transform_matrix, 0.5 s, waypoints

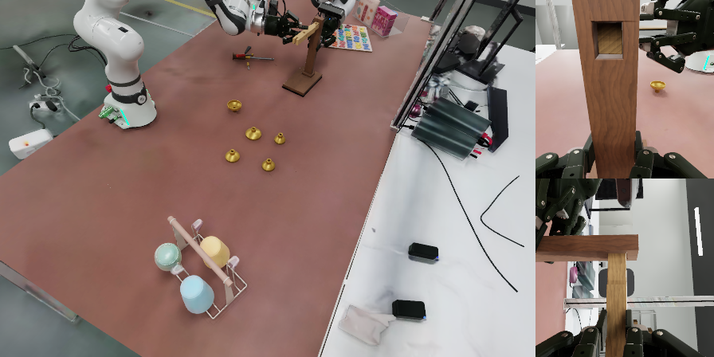R 475 37 269, 96 28 0, 0 -1 100, 22. L 502 126 167, -11 -94 -31, -99 12 0, 42. Camera 848 -1136 859, -22 56 -80, 89 45 7
right matrix: -0.279 -0.003 0.960 0.475 0.960 -0.007 0.279 0.037 0.006 1.000 0.005 0.269; gripper: 0.022
left matrix: -0.033 -0.993 -0.111 0.502 -0.307 0.116 -0.945 0.126 0.951 0.003 -0.309 0.167; gripper: 0.042

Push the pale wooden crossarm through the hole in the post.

right matrix: -0.305 0.004 0.953 0.479 0.952 -0.016 0.305 0.052 0.017 1.000 0.001 0.268; gripper: 0.000
left matrix: -0.035 -0.993 -0.116 0.500 -0.307 0.121 -0.944 0.123 0.951 0.003 -0.309 0.166; gripper: 0.001
